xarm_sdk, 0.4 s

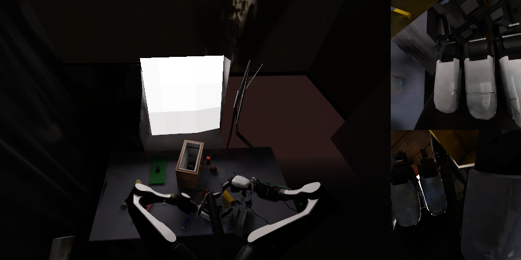R 274 -124 166, -45 68 -59, -82 -58 -4, 63, tips 15 114 75, 16 26 82, 19 75 9, 38 72 0, 53 70 -9. L 256 -106 148, 53 -81 -26, -84 -55 1, 82, tips 24 -128 71, 25 -21 76, 21 -77 4, 37 -74 -6, 52 -73 -17. Camera -126 69 1165, 67 -1 -74, 0 -100 1
right.set_servo_cartesian([274.4, -123.8, 166.2, -175.8, 54.1, -51.3])
right.set_gripper_position(567)
right.move_thumb(15.1, 113.6, 75.4)
right.move_index(16.0, 25.8, 82.1)
right.move_middle(18.9, 75.3, 9.4)
right.move_ring(37.6, 72.4, -0.4)
right.move_little(52.9, 70.2, -8.6)
left.set_servo_cartesian([255.7, -105.8, 147.8, 178.8, -74.7, -55.7])
left.set_gripper_position(740)
left.move_thumb(24.0, -128.0, 71.2)
left.move_index(24.9, -21.1, 75.6)
left.move_middle(21.0, -76.8, 3.7)
left.move_ring(37.2, -74.0, -6.2)
left.move_little(52.4, -72.9, -17.3)

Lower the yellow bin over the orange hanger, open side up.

right.set_servo_cartesian([286.4, -84.1, 160.0, -173.7, 25.3, -38.9])
right.set_gripper_position(174)
left.set_servo_cartesian([249.7, 0.3, 177.4, 143.2, -56.2, -6.5])
left.set_gripper_position(707)
left.move_thumb(24.1, -127.7, 71.2)
left.move_index(25.0, -21.4, 75.6)
